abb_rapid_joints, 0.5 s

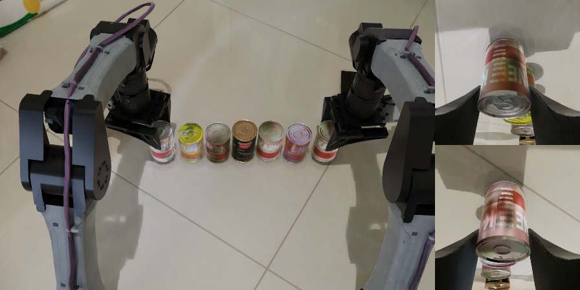R joints -2 118 98 -72 0 83, 387 -209 78, -2 0 -100, -100 -8 2, 53. L joints -7 121 103 -74 0 -82, 387 146 78, -3 1 -100, 96 -27 -3, 53. Camera -102 21 806, 54 0 -84, 1 -100 0
T_ROB_R: MoveAbsJ [-2.1,117.8,98.3,-71.5,-0.3,83.1], vmax, fine, tool0;
T_ROB_R: g_MoveTo 52.9;
T_ROB_L: MoveAbsJ [-7.2,120.9,103.2,-73.9,-0.2,-81.8], vmax, fine, tool0;
T_ROB_L: g_MoveTo 52.9;

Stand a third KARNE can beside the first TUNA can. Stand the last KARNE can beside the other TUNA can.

T_ROB_R: MoveAbsJ [-1.0,118.6,97.2,-69.7,-0.3,85.3], vmax, fine, tool0;
T_ROB_R: g_MoveTo 12.4;
T_ROB_L: MoveAbsJ [-7.7,121.9,102.5,-72.0,0.3,-82.6], vmax, fine, tool0;
T_ROB_L: g_MoveTo 11.5;
